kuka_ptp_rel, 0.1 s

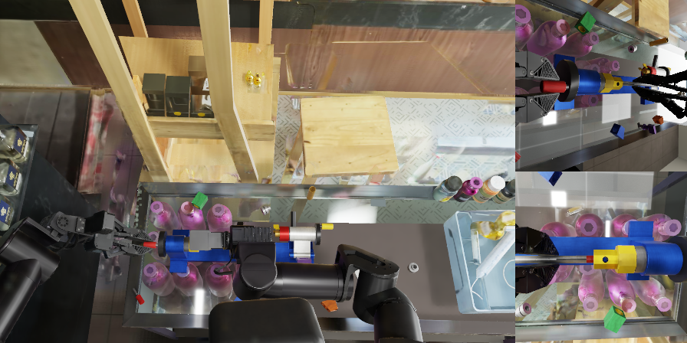R joints -47 -12 84 -109 43 88 76, 357 57 100, 19 15 -97, 98 1 19, 11. L joints -4 67 -23 -90 21 -9 -67, 348 291 114, 1 -70 -71, -100 -1 0, 17. Camera 52 12 1342, 39 -1 -92, 2 -100 2

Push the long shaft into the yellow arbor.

R: PTP_REL {A1 -0.01, A2 -0.02, A3 0.08, A4 0.14, A5 0.02, A6 0.21, A7 0.06}
R: GRIP(23.9)
L: PTP_REL {A1 0.22, A2 0.10, A3 -0.05, A4 0.03, A5 -0.02, A6 -0.14, A7 0.16}
L: GRIP(29.6)
